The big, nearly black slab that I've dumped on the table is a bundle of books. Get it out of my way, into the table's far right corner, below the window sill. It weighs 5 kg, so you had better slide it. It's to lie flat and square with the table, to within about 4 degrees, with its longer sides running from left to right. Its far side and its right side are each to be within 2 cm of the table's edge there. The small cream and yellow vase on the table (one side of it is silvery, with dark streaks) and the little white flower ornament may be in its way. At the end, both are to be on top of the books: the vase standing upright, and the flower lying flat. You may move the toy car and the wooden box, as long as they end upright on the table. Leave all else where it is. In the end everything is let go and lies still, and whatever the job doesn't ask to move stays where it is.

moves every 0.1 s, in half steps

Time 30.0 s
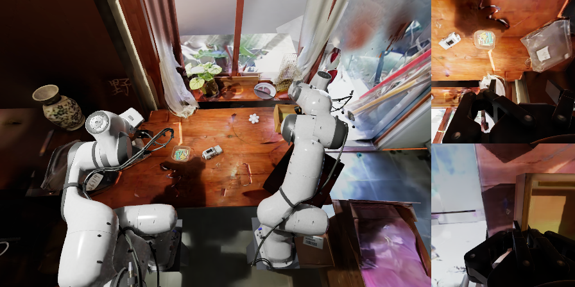C558 R632778469498600501400498505011e588666367 L416705388500589546400500500089e433659239

R504484501
R506486503
R506488503
R507494504
R506498506
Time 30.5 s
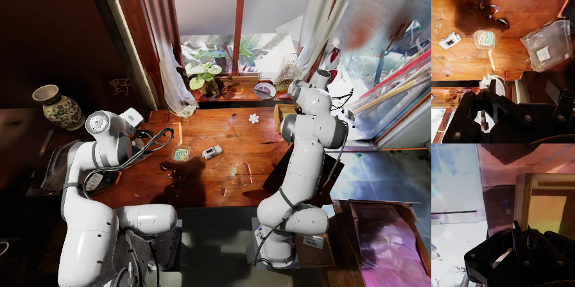C558 R632776469500600500400500505011e587666367 L416705388500589546400500500089e433659239

R504502504
R503504506
R501506504
R501506504
R501506504
R503506503
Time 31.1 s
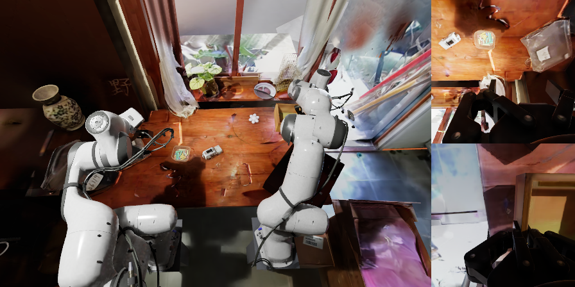C558 R633776469500600500400500506011e587666367 L416705388500589546400500500089e433659239

R503504503
R503504503
hold
hold
hold
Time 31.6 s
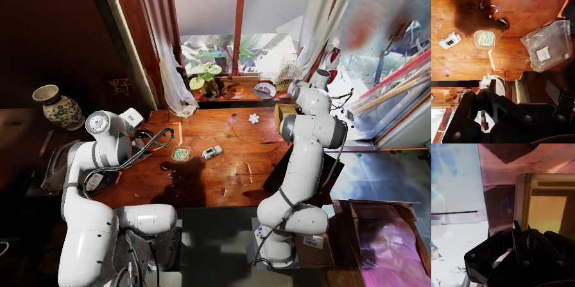C558 R633777469500600499400500506011e587666368 L416705388500589546400500500089e433659239

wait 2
R446498502500498500490
R394498505500496500490
R346498507
R318498501500494500490
R312494495501494501490
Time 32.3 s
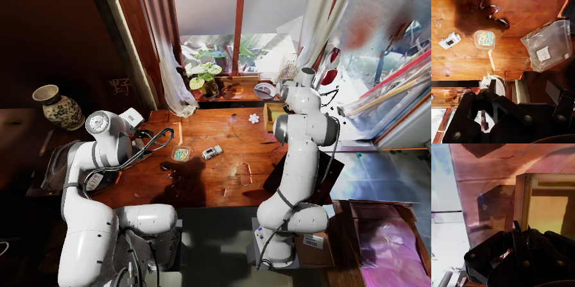C558 R612777473501600498400501503011e580666368 L416705388500589546400500500089e433659239

R318490489503494500490
R326488487504494501490
R332488487504494501490
R332490487504496501490
R333492488504496501490
